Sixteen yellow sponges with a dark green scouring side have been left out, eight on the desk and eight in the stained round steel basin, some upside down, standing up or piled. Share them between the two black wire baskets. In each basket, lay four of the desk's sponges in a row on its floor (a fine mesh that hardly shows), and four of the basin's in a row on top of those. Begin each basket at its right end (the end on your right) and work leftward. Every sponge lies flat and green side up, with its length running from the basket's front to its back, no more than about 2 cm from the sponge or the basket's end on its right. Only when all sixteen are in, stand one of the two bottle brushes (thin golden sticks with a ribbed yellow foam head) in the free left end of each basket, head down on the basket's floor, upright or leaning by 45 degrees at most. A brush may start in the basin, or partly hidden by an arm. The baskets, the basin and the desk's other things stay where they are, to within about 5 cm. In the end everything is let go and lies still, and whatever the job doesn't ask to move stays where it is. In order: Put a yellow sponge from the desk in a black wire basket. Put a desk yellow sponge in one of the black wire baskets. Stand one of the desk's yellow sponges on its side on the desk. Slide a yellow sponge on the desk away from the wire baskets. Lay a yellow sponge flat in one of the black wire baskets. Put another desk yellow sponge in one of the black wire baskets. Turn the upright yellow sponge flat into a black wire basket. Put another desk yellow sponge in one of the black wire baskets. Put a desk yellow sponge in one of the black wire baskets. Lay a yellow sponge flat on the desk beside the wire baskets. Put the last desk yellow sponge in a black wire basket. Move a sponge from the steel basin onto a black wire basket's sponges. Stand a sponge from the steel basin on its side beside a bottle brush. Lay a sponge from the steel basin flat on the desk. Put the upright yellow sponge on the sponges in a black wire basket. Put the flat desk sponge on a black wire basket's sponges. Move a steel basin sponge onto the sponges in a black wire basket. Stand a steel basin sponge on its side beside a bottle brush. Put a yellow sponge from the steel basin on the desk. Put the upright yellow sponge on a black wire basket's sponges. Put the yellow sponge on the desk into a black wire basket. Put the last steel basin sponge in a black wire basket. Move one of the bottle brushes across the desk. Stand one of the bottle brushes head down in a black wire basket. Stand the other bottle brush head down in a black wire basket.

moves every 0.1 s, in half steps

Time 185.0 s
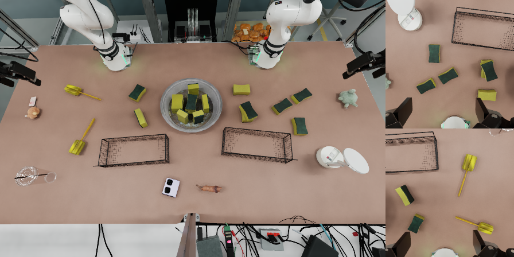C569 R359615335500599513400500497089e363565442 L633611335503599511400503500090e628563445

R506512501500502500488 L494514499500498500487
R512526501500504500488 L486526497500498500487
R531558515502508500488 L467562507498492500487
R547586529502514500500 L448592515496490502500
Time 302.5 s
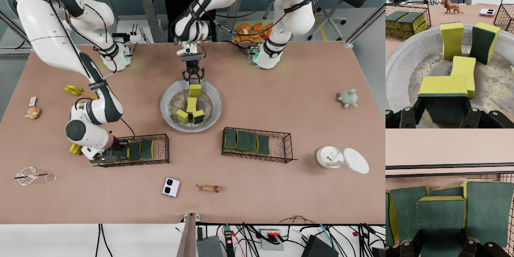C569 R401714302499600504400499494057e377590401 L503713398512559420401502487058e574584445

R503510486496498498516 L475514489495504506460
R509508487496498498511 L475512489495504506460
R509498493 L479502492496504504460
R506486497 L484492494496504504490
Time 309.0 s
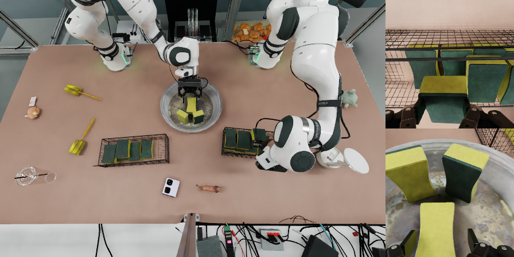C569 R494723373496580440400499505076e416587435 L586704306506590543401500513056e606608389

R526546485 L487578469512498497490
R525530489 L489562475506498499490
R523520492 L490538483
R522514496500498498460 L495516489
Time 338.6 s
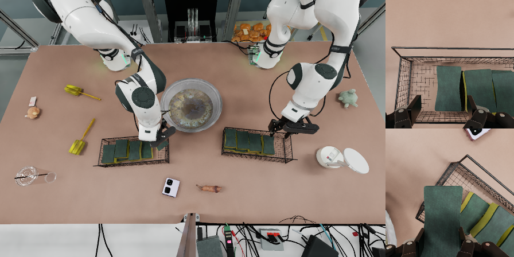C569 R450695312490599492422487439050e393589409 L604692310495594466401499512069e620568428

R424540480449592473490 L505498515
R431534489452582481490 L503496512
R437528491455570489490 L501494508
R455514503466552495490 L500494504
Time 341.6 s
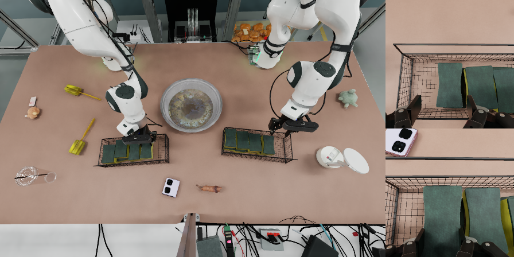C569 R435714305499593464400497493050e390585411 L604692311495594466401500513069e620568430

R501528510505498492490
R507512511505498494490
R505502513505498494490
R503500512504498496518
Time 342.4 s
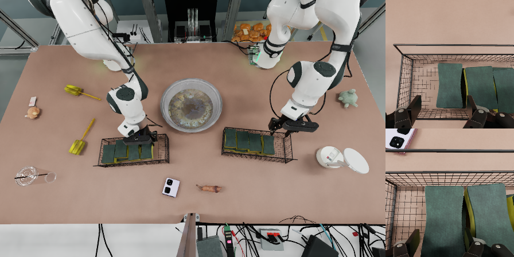C569 R436716306500593464400498493068e391587410 L604692311495594466401500513069e620568430

R504480522
R494460523
R483442526504500496500
R448438535510504497500
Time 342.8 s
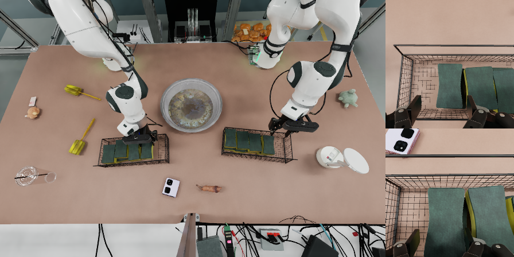C569 R436713305501593464400499493068e389585411 L604691311495594466401500513069e620568430

R415444544516506498500
R372454555522510498472
R345464562524512498472
R330472569526514499473
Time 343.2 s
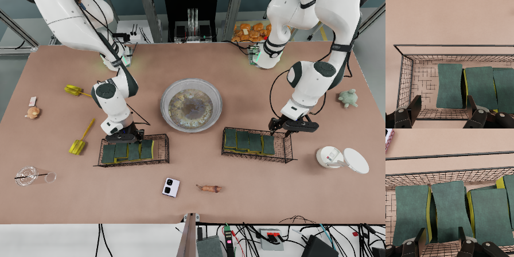C569 R418708308499596471400498500045e382579416 L604691311495594466401500513069e620568430

R328476573526514497489
R334482573527514495500
R338486572527514495500
R342496566525514493500
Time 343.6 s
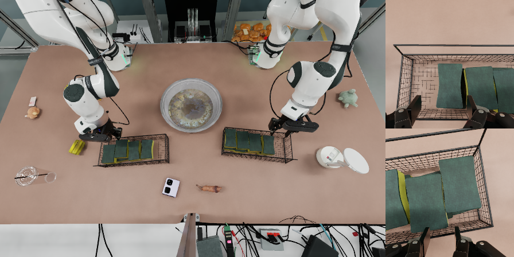C569 R390707315496598482400498509039e373575420 L604692311495594466401500513069e620568430

R343504560525514493500
R343512558525514493500
R341518558525514491500
R345524558523514490500
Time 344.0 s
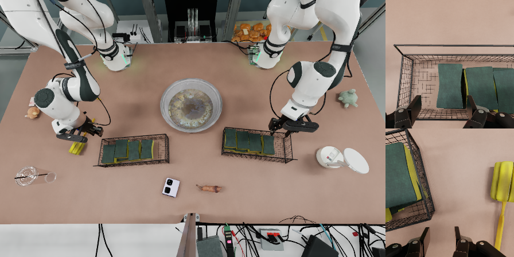C569 R364710321496600494402497518039e366574420 L604692311495594466401500513069e620568430

R349528557523514488500
R374530551519512488500
R395530543517510488500
R432524531513506489500
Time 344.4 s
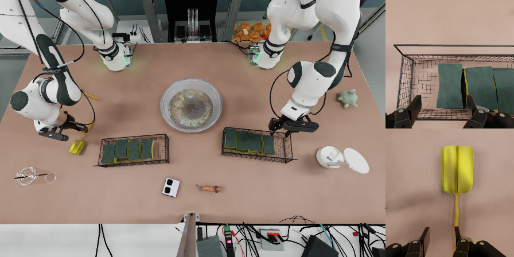C569 R341714329497600503403497525039e360574419 L604692311495594466401500513069e620568430

R462516520511504491500
R491508509507500491500
R506502503505498490500
R512500501503498490500
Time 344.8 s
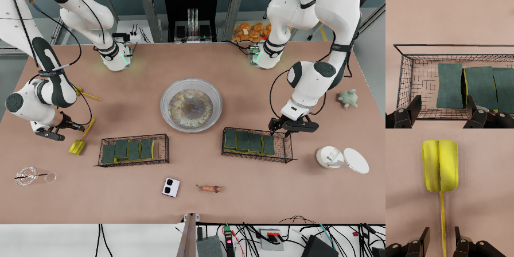C569 R336715331498600505404496527039e359575418 L604692311495594466401500513069e620568430

R512498501503498490500
R512498501503498490500
R512500501503498490500
R508500499503498492500
R504500498
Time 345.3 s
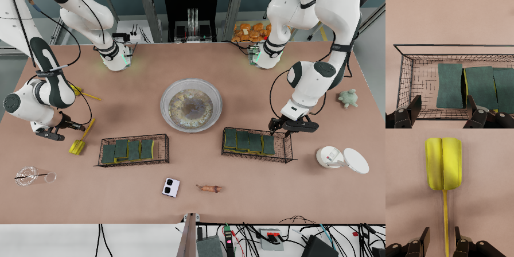C569 R337715331501600506403499526039e359575418 L604692311495594466401500513069e620568430

hold
R504502498
R504502498
hold
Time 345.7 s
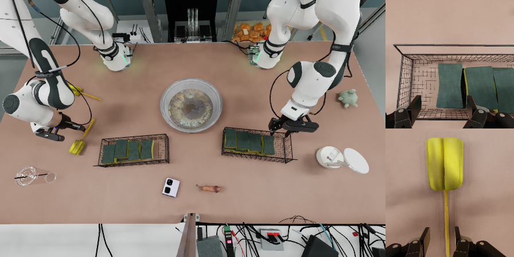C569 R338715331502600507403500526039e358576417 L604692311495594466401500513069e620568430

hold
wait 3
R496514496
R495528491
R491552489
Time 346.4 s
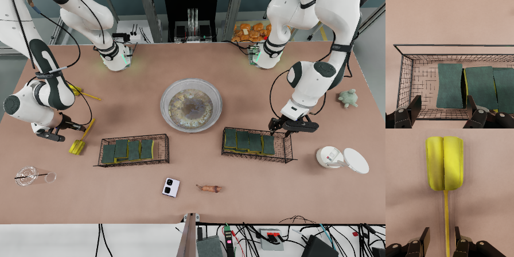C569 R338717331502600507403500526039e358577416 L604692311495594466401500513069e620568430

R489572487
R489576489
R491572491
R495552491
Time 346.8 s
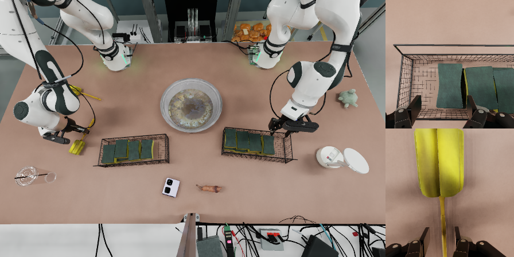C569 R337727331503600508404500526039e357581410 L604692311495594466401500513069e620568430

R497534492
R499514494
R498502496
R498498496496500502460
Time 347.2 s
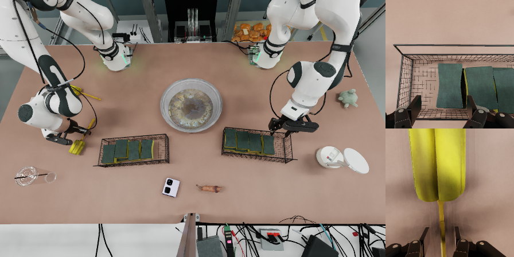C569 R337730331502600509404500526039e357583408 L604692311495594466401500513069e620568430

R498496498496500502460
R500496498496500502461
R500496500496500502477
R500494500496500502492
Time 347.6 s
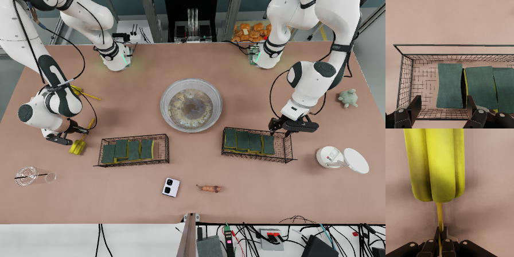C569 R337730331502600509404500526006e357583408 L604692311495594466401500513069e620568430

R500494500496500502494
R502486504496500502494
R505476509496498502494
R528446517496494502494
R552416523496488502494
R598390540496478502494
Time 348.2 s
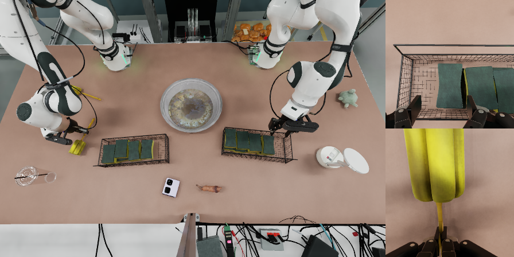C569 R340726330503600508403501524006e358580411 L604692311495594466401500513069e620568430

R633376558498468504494
R659374575498460504494
R670380586497458506494
R669390594497458506494
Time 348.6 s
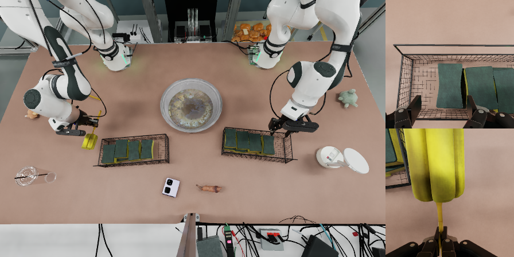C569 R365709336504600508400503504006e364571425 L604692311495594466401500513069e620568430

R663398595497460508494
R655408596497460508494
R649414596497460508494
R643424595495460508494
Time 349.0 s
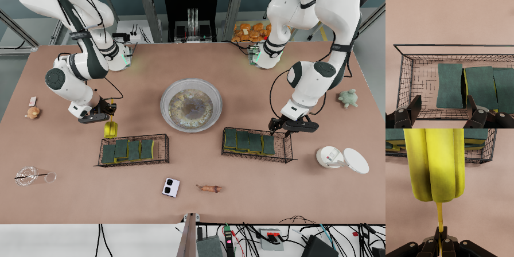C569 R392696347502600509402504482006e368566440 L604692311495594466401500513069e620568430

R639432595495460508494
R637442597493460507494
R635450598495462508494
R634462600495462506494
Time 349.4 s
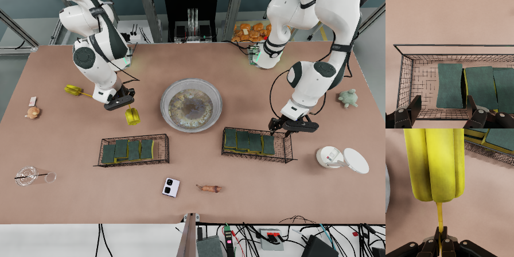C569 R416688360499600508409503460006e371564449 L604692311495594466401500513069e620568430

R632470602495462506494
R632480602496462504494
R632488602496462502494
R637498598496464502494
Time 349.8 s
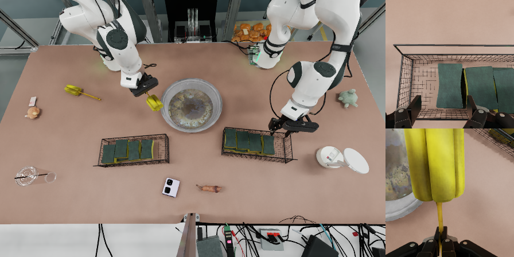C569 R438686375496600507420501440006e374564453 L604692311495594466401500513069e620568430

R641508597496464502494
R643522599498464500494
R645536599498462500494
R642552601498462500494
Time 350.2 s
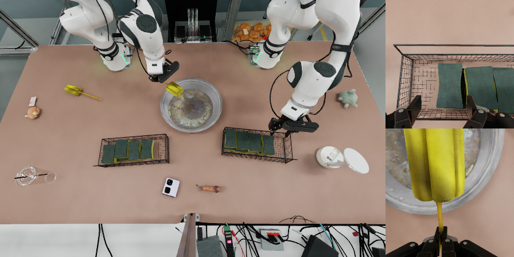C569 R459688393496600506435502424006e378565452 L604692311495594466401500513069e620568430

R640560601496462502494
R636570604494462501494
R636576608494462501494
R633582614494460499494
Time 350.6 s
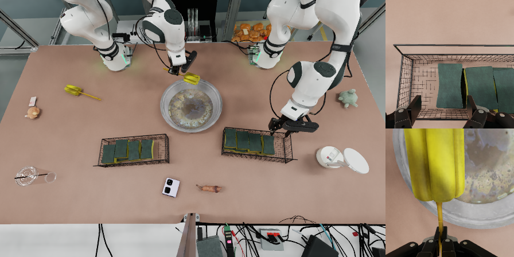C569 R478697411494600505452501412006e387568445 L604692311495594466401500513069e620568430

R633588618496460500494
R628592622496460500494
R626594624496462500494
R609586612496468498494
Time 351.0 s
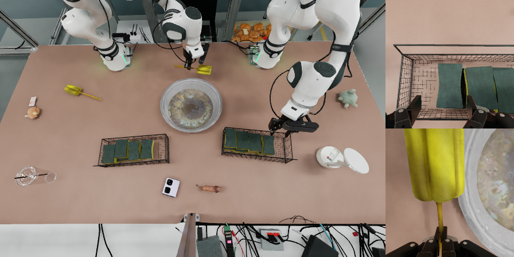C569 R495708430493600504473501404006e401576437 L604692311495594466401500513069e620568430

R594578598496472498494
R567558569496480498494
R548540543494486497494
R530524517492492497494
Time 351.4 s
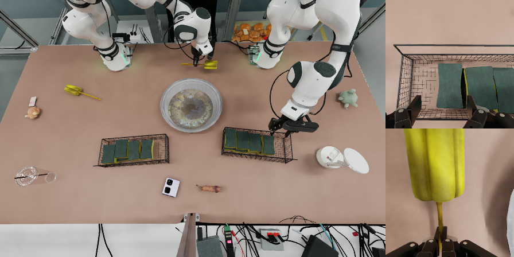C569 R504717443492600505484504401006e411583434 L604692311495594466401500513069e620568430

R518512502490498497494
R511506495490500497494
R507504495490500497494
R505506494490500497494
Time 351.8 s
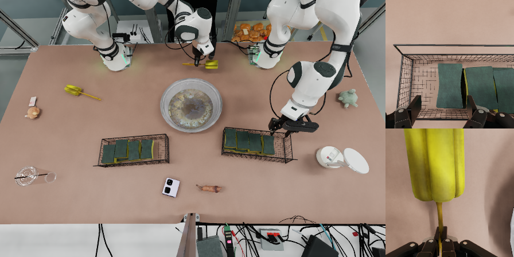C569 R506717443492600505485504401006e412584434 L604692311495594466401500513069e620568430

R503506494490500497494
R502506498492500497494
R502504500
hold
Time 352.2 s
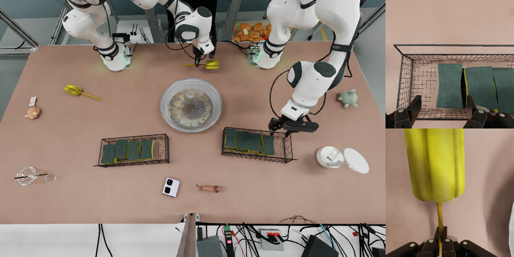C569 R507718443493600501485500401006e413585435 L604692311495594466401500513069e620568430

hold
R496502498
R494500497
R496500500
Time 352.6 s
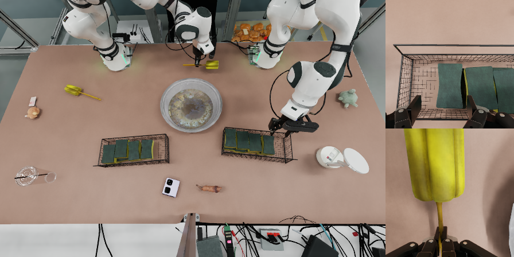C569 R506718443494600501485500401006e413585435 L604692311495594466401500513069e620568430

R496498500
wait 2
R498496500
R502516498
R506534499
R506554499
R508570501
